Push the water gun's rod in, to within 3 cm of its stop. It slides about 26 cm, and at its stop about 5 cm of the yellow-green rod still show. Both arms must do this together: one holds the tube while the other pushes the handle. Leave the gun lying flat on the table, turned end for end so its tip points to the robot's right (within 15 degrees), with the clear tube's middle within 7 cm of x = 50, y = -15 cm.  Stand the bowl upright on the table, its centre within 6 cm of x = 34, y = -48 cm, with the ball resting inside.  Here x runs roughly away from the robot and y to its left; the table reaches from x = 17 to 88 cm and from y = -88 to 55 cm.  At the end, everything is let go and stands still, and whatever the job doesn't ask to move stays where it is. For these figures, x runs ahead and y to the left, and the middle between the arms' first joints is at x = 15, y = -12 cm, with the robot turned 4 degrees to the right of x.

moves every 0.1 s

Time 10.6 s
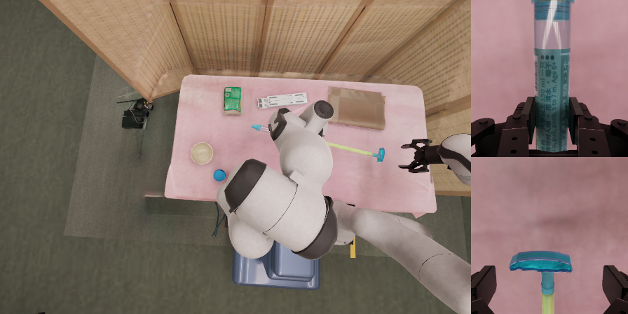C583 R688717281476597506477500403085e641593198 L568731309500600500477500403026e518592238

R504506502 L497497498
R504506502 L498499499
R504506502
R504506502
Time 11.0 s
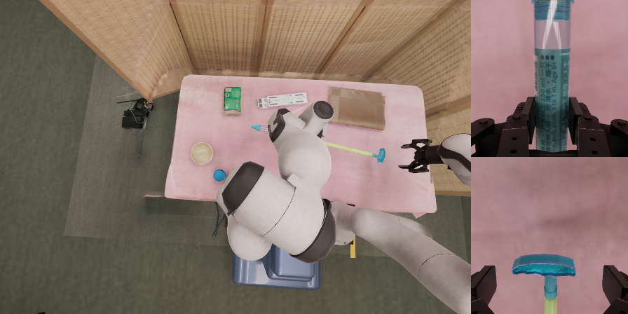C583 R688717281475597506477500403085e641593199 L568731309500600500477500403026e517592237

R504506502
R504505502
R503504501
R502502501
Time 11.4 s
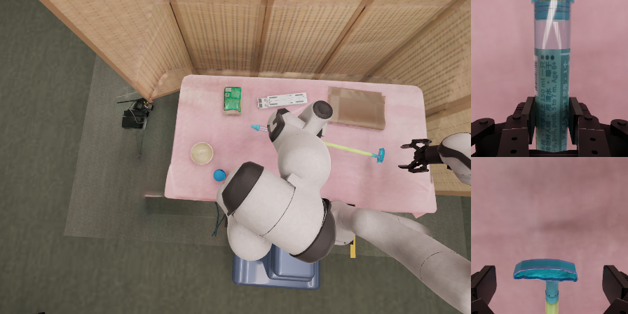C583 R689719282475597506477500403085e642593201 L567731309500600500477500403026e517592237

hold
hold
hold
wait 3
R500512500500500500465
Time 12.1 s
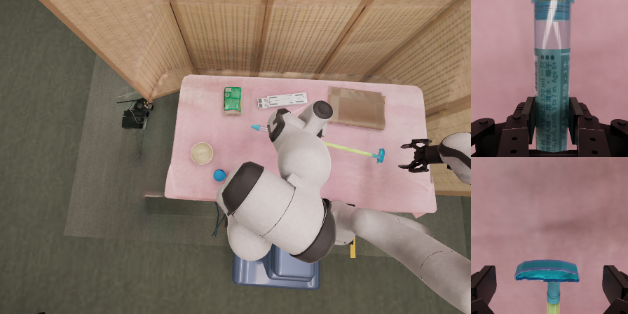C583 R690719282475597506477500403084e642593202 L567731309500600500477500403025e517592237

R501524500500500500465
R501536499500500500460
R500544498499499500460
R492544499498499500469
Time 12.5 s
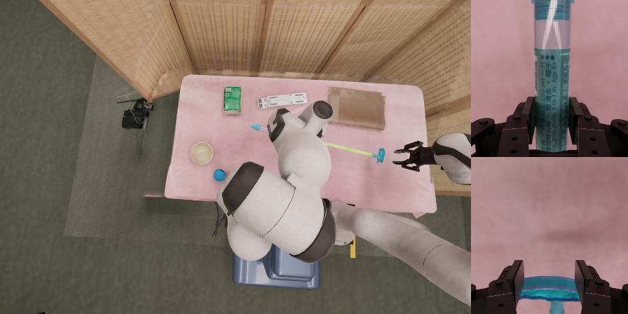C583 R691727282475596508477502403035e644593208 L567731309500600500477500403025e517592237

R485541501498499500478
R474528505498499500493
R465516507
R459506509
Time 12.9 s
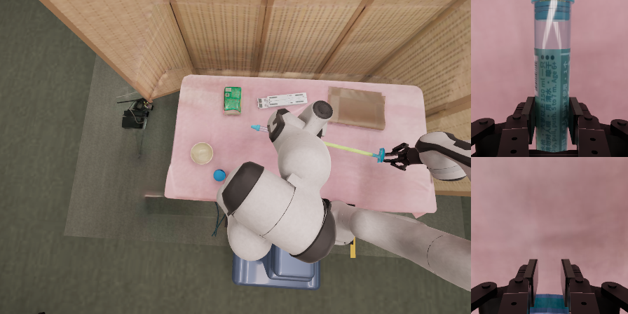C583 R685736283474597505478499402020e645593217 L568731309500600500477500403025e517592237

R455500510
R450497511
R444494511
R449492509 L502500500
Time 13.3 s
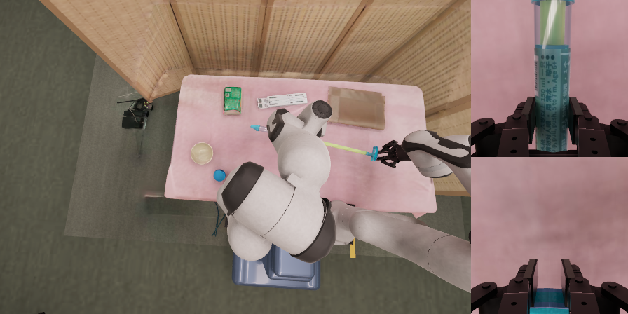C583 R675738286475597503479498402020e644593217 L567731309500600500478500402025e517592237

R447491508502502501500 L502500500
R445491509502502501500 L502500500
R450491508502502501500 L502500500
R447491509502502500500 L502500500
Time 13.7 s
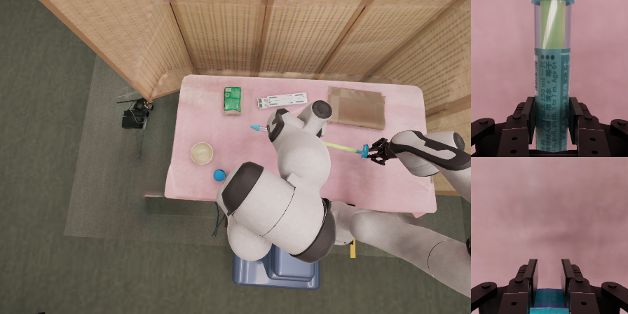C583 R663737289475597503479498402020e642593215 L567731309500600500478500402025e517592237

R445491509502502500500 L502500500
R450491508503502500500 L502500500
R448491508503502501500 L502500500
R447491508502502501500 L502500500
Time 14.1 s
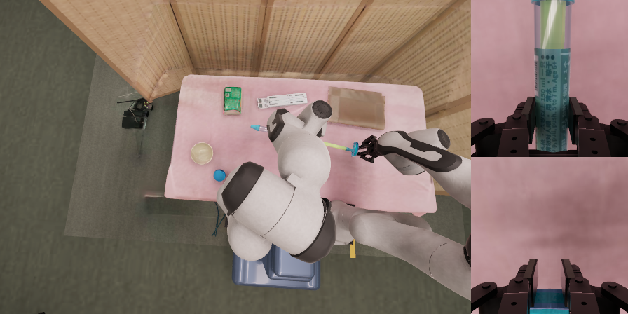C583 R650737292475597504479498402020e640592214 L567731309500600500478500403025e517592237

R452491507502502501500 L502500500
R451491507 L502500500
R452491507502502500500
R454491506502502500500
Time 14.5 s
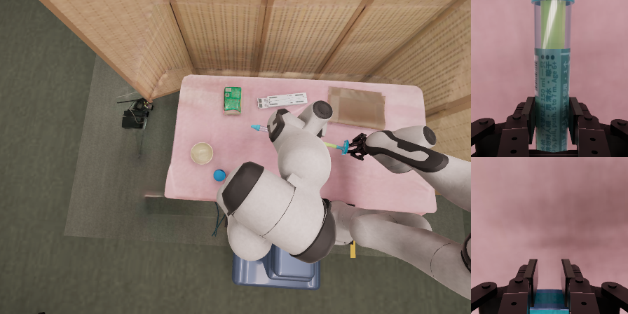C583 R638737294475597504479498402020e638592214 L567731309500600500477500403025e517592237

R465491504
R470491503
R474492502502502500500
R475492502502502500500
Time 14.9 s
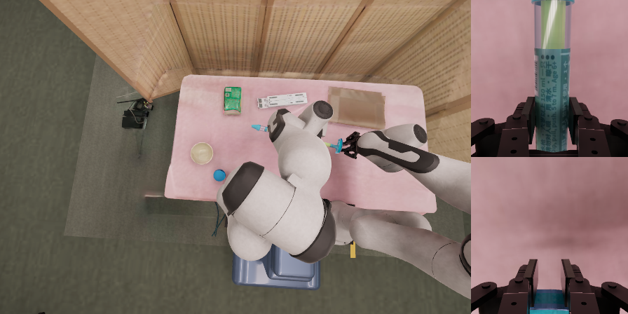C583 R632737296475597504479499402020e637592215 L568731309500600500477500403025e517592237

R475493501
R477493501
R479493500
R480494500
